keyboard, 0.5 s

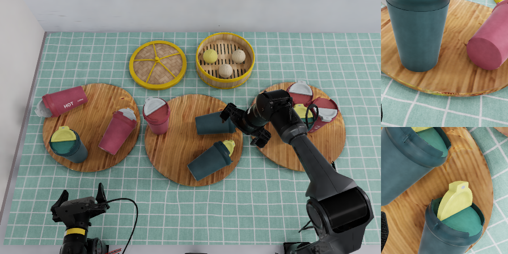R 138 810 335, -16 98 12, 78 20 -59, 99. L -328 865 164, -14 40 91, 98 -7 18, 100. Camera 969, -1 92 39, 100 1 0

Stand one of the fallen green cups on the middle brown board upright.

R> a31 f19 s33 k5 e9 j1
